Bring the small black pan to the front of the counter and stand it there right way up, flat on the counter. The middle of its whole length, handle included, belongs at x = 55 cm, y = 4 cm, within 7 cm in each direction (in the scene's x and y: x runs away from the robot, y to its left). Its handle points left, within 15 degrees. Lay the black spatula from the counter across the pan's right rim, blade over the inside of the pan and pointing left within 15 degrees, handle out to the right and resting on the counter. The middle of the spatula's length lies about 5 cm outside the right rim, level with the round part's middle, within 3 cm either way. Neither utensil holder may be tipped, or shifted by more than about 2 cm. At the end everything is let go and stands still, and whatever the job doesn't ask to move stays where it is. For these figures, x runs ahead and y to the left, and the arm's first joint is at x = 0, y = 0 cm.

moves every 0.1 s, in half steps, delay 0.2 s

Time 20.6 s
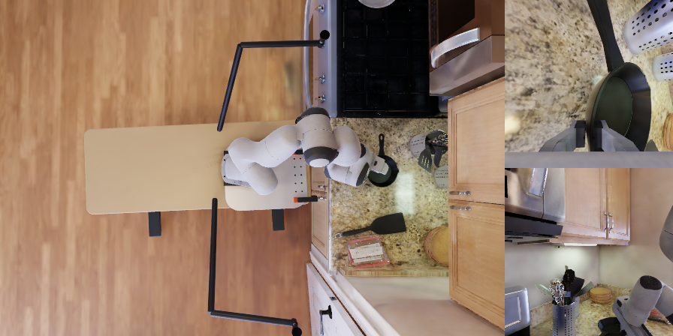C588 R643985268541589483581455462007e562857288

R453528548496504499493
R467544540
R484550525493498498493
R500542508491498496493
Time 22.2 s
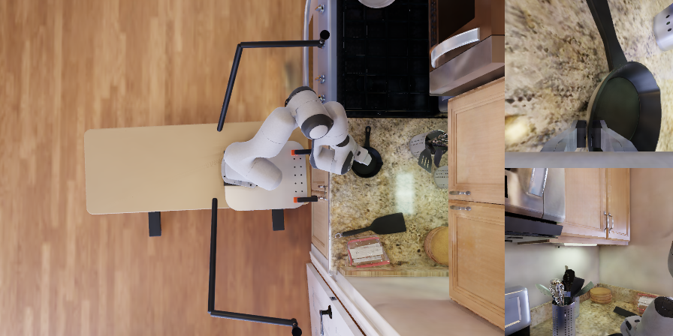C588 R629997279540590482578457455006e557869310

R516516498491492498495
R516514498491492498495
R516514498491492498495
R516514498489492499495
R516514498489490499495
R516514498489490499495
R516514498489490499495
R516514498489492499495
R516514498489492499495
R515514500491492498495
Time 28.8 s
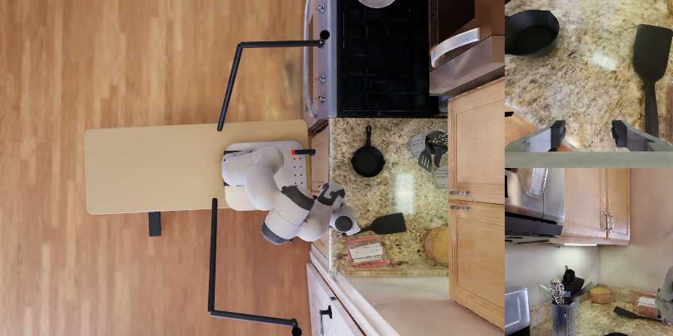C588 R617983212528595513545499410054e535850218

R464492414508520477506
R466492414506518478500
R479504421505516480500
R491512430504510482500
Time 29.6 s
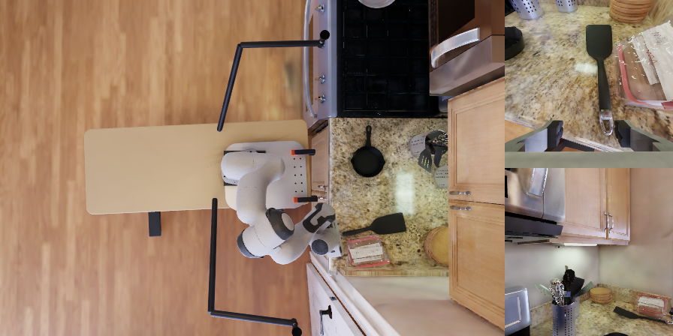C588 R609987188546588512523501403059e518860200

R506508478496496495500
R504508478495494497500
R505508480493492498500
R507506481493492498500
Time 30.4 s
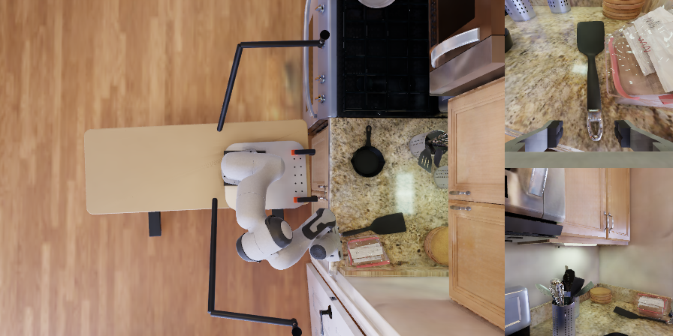C588 R611992183549586513521503402059e517868195

R503492489491494498500
R501488489493494498500
R499486490493494498500
R499486490494494500500
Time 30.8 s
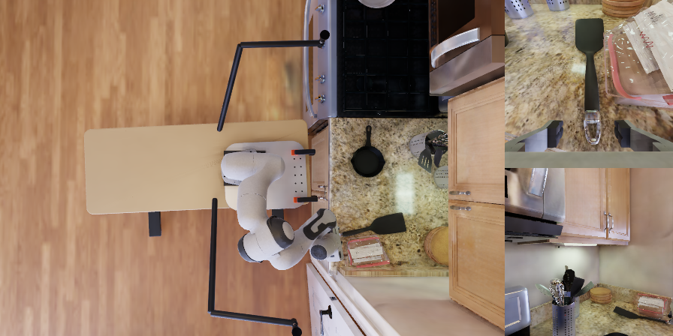C588 R612994183549586513521503402059e519869194

R499486490494494500500
R499486490494494500500
R499486490494494500500
R499486490494492500500
R497486490494492500500
R498486492494494500500
R496488493496496499500
R494488493496496501500
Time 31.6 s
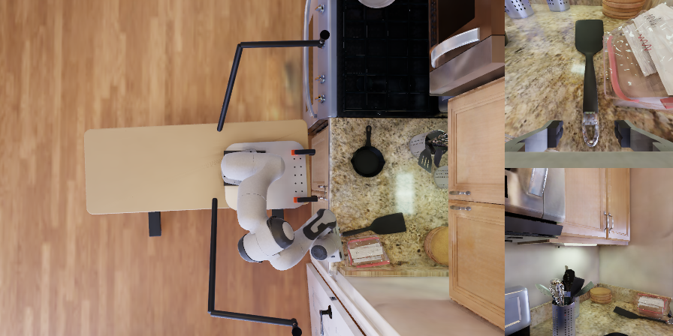C588 R613994182549586513522502402059e519869194

R494488493496496501500
R494488493496496501500
R494488493496496501500
R494488493496496501500
R494490493
R495490495
R496492499
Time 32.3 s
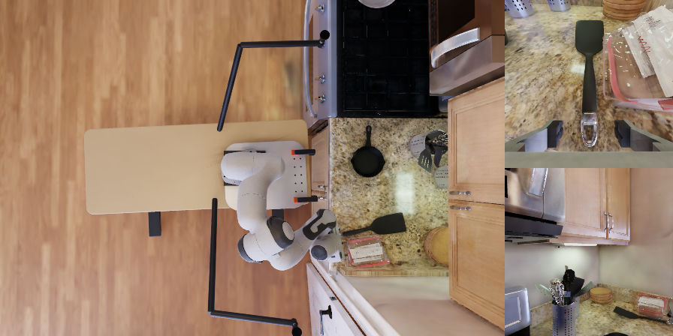C588 R613993182549586512523501403059e518869194

R496492501
R496492501
R496492501
R496492501
R496492501
R496494501
R497494503
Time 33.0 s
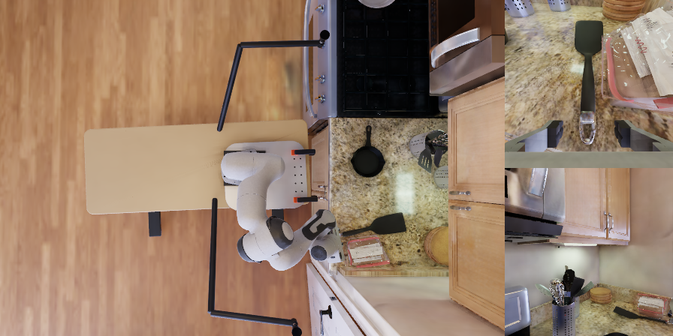C588 R612993181550586512523500403059e518869194

R497496505
R498498507
R498498507
R498500507
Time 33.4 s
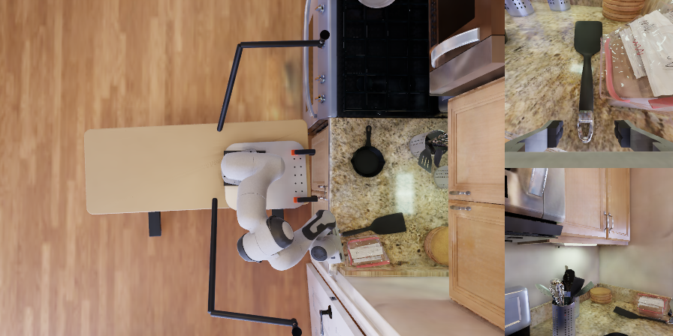C588 R612992180549586511524499403059e518869194

R505510509
R511520511
R516528512
R515528510
R518530505
R519530503
R521532501501506498500
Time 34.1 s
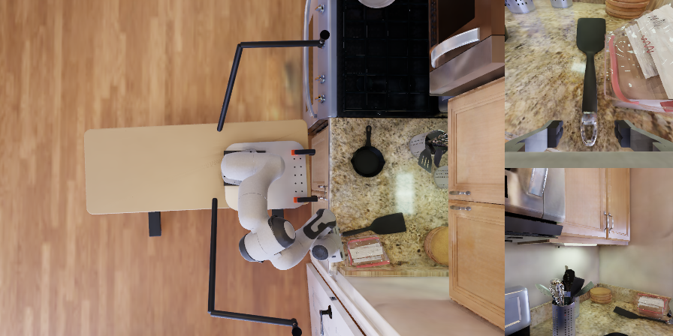C588 R613994182548587512525499403059e520869194

R521530501501506498500
R521530502501506496486
R523530502501506496486
R521526501501506496495
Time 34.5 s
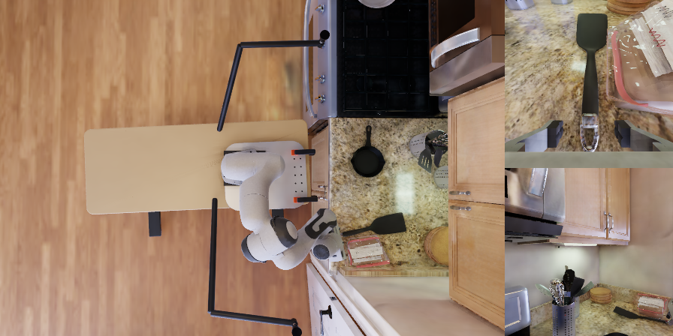C588 R614996182547587512526500403054e522870194

R516520500501506496507
R515516500501506496500
R512514499501506496500
R512514499501506498500
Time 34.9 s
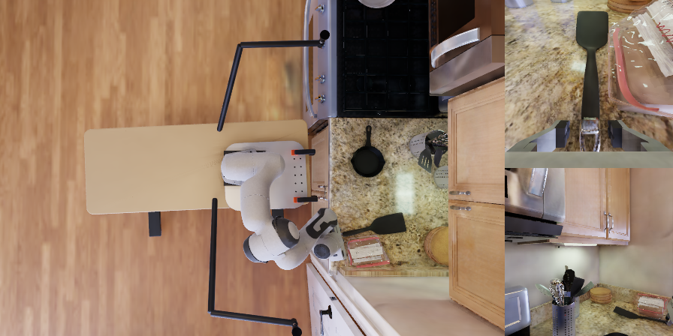C588 R615998182547587512526499403044e524872193

R512514499501506498500
R513514501501506498500
R513514501501506498500
R513514501501506498500
R513514501501506498500
R513514501501506498500
R511512501
R508510500
R504506499
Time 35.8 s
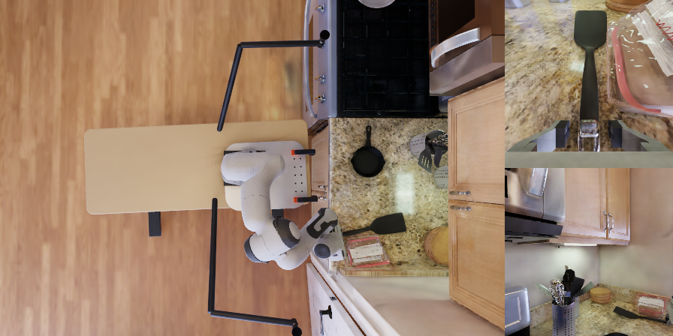C588 R616999182548587512524500403044e524872193

hold
hold
hold
hold
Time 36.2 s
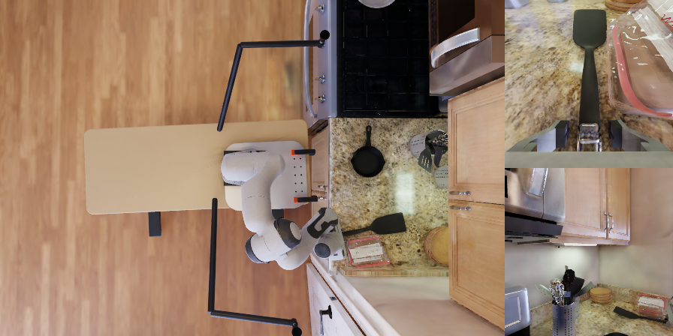C588 R616999182548587511523500403044e525874193

hold
R500498500499500498460
R500498500500500500460
R498500501500500500473
R498500501500500500477
R498500501500500500477
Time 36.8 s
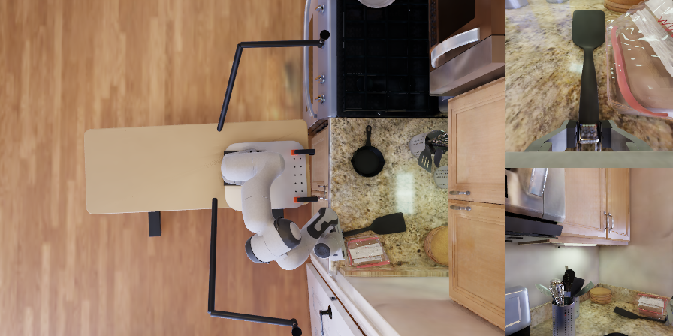C588 R616999182549587511523500403024e525874193

R498500501500500500477
R492492515500498500490
R484484531500496500490
R480466555500490500490
R479446574500484500490
R488428586500472500490
R494418585498462501490
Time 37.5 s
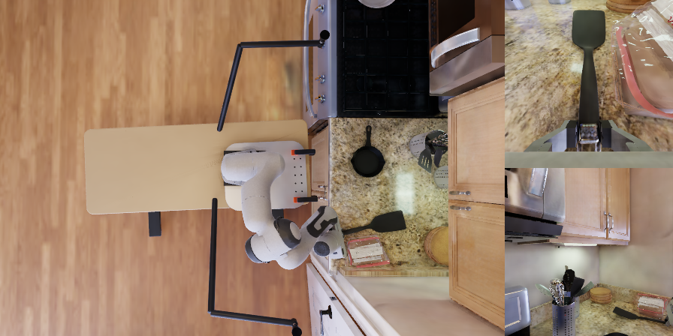C588 R616999186549586513524500403024e525873193

R503428574497454503490
R509440562495448505490
R514460546497446505490
R520472536499444502490
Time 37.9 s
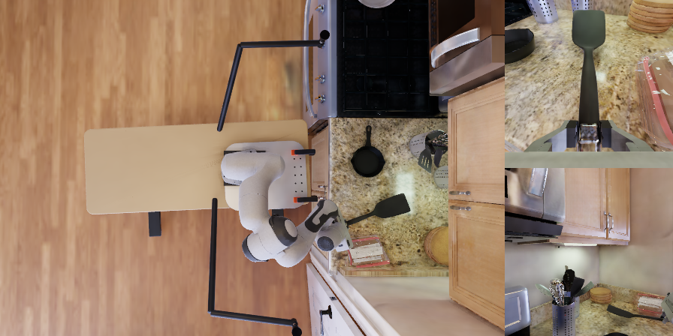C588 R619990198549585521539500408024e522868195

R529486521500444500490
R535498515503444497490
R542508509507444496490
R545516504511442495490
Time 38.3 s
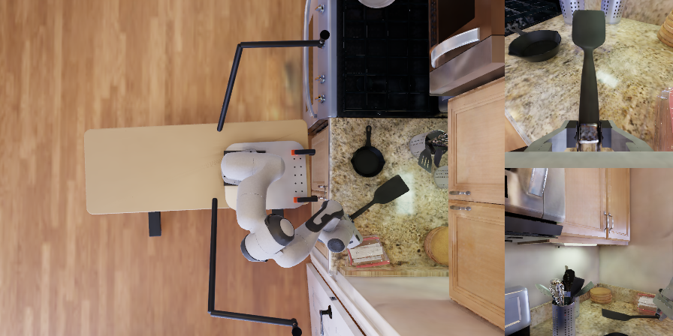C588 R623986204540586531561500420024e520868195

R546518502512442492490
R550520501512442492490
R551520503512442492490e527586468
R553520504511442493490
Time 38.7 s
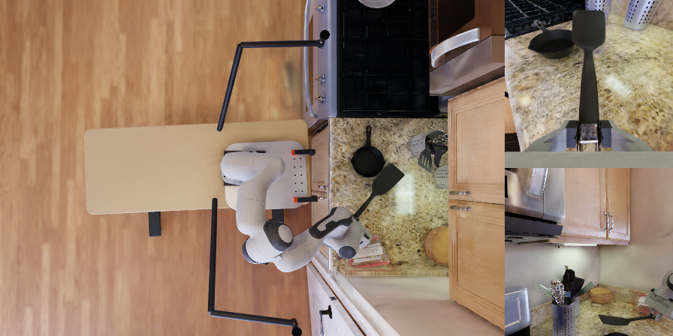C588 R629987205531584544579502439024e521877190

R555518504511442493490
R552514502511442495490
R539508500509458495490
R534506497509462495490
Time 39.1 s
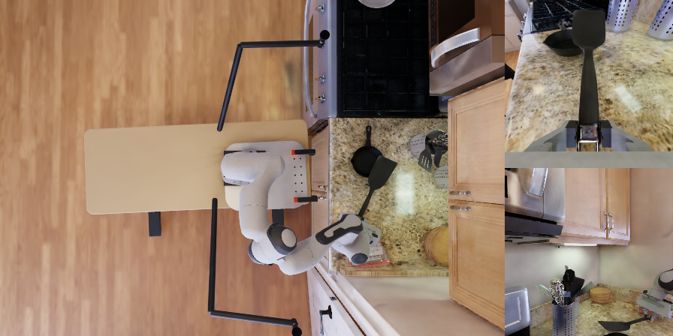C588 R636991206520581554593502462024e526887187

R528504497507464496490
R524502496507466496490
R522500496505470496490
R520498497506472498490
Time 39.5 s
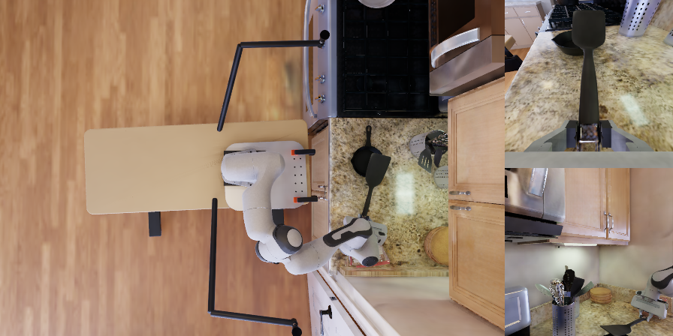C588 R641994206512579560598501479024e532894187

R518496497506472498490
R517496495506472498490
R517496495505474496490
R513494494504480499490
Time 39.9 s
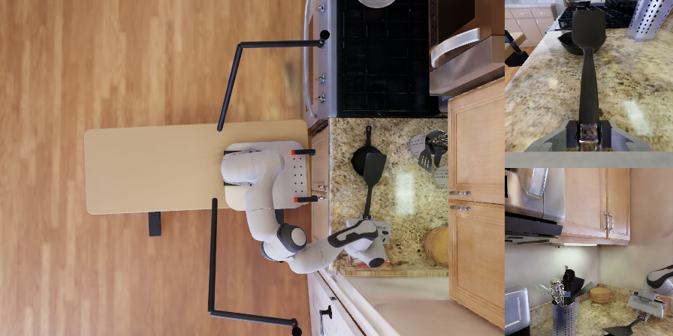C588 R644995207506578562599501490024e537898188

R507492494504486499490
R500490494502488499490
R498488494502490499490
R496486495502490499490
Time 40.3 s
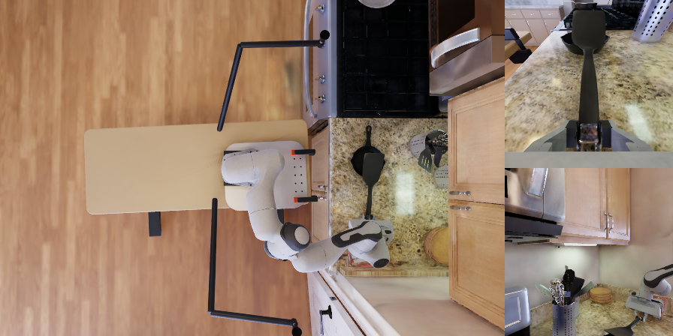C588 R647996207503577564600500496024e540900189

R496486495500492500490
R497486497500492500490
R497484497500492500490
R497484497500492500490
R497484497500492500490
R495486495500492500490
R495486495500492500490
R496488495502492499490
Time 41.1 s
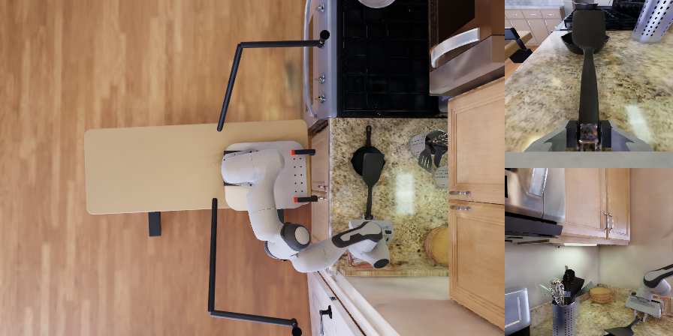C588 R647996206502577564600500497024e540901189

R495488497502494499490
R495490497502494499490
R495490497
R495490497
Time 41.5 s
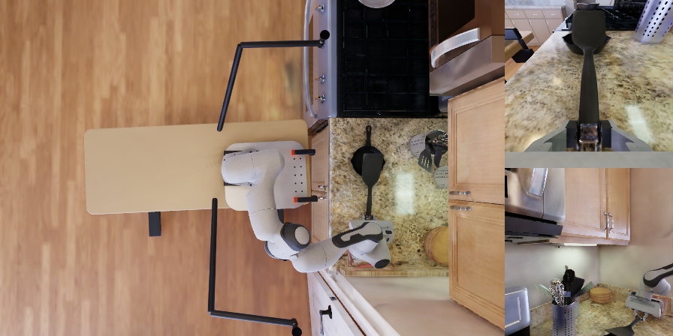C588 R647996206501577564600500498024e540901189

R495490497
R495490497
R497492497
R497494497
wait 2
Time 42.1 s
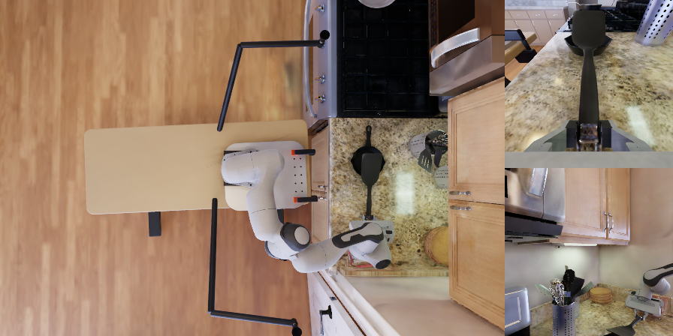C588 R646994206500577564600500500024e540901189

hold
hold
hold
hold
hold
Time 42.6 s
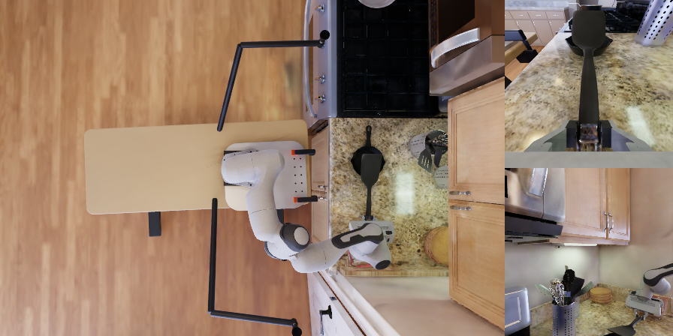C588 R646994206500576564600500500024e540901188

hold
R500512500
R500522500498502501490
R500528500
R501532498
R503530497
R505528496
R507520496
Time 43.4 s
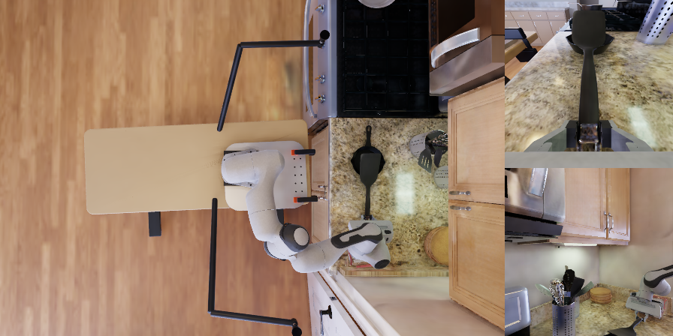C588 R645997206499576565600500501024e540903188

R507516496496502499490
R509512495493502498523
R509510495493502498523
R509510495493502498522
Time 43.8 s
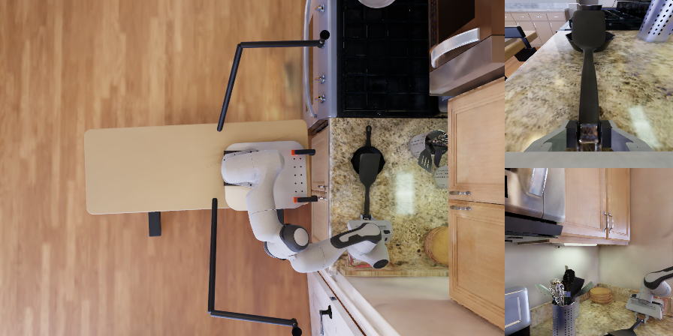C588 R645999206499576565600500500024e540904188

R509510495495502497500
R509510495495502497500
R505508496
R505508496
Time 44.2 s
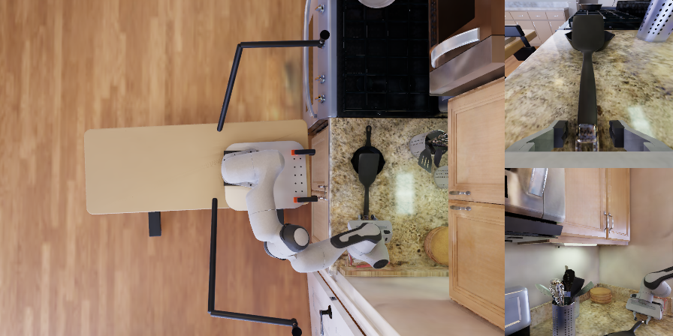C588 R645999206500576565600500500046e540904188

R505508496
R505508496
R506480498
R504452499
R502414506
R499384513
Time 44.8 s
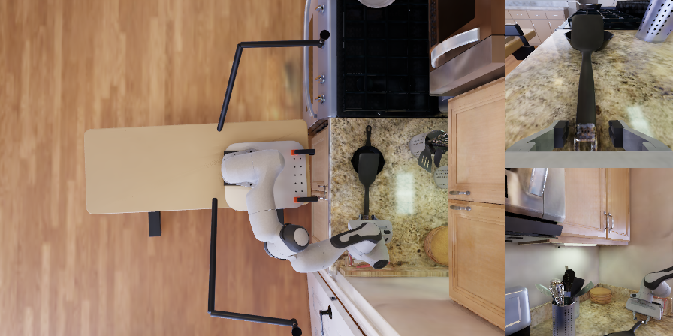C588 R646998206501576565600499500046e540904188

R488364524497502505509
R477356531498500509509e471386516
R473356536499500511512e470384520
R469360537497500511507
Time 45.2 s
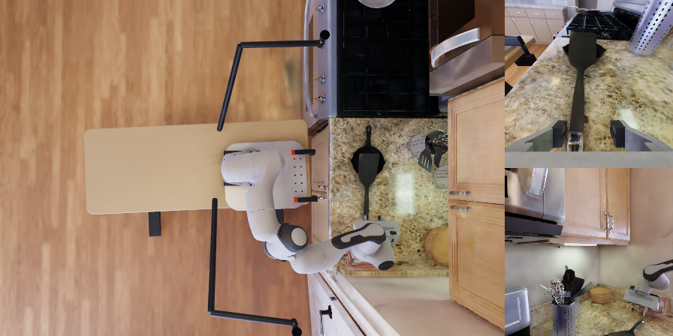C588 R650984207504576564600495500051e538897189

R469402529497500511505
R468444521497500511500
R471480514499502511500
R472498512502502508500
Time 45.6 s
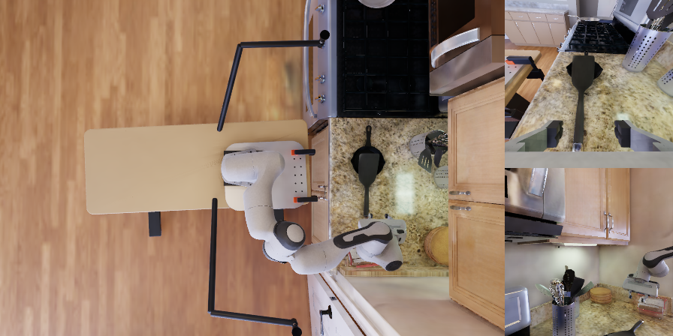C588 R650965211503577563600496501059e536886191

R476500511502502508500
R478500510502504508500
R482498509502504508500
R484498509502504508500
